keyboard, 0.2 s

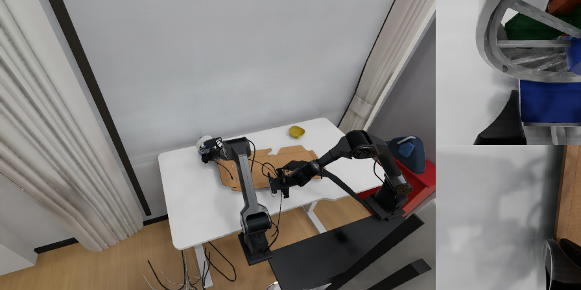R 289 933 682, -23 87 45, -18 -49 85, 6. L -59 944 905, -39 70 60, 85 2 53, 70. Camera 961, 0 69 73, 100 1 0

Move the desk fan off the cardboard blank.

R> d1 f1 x6 L> a1 x2
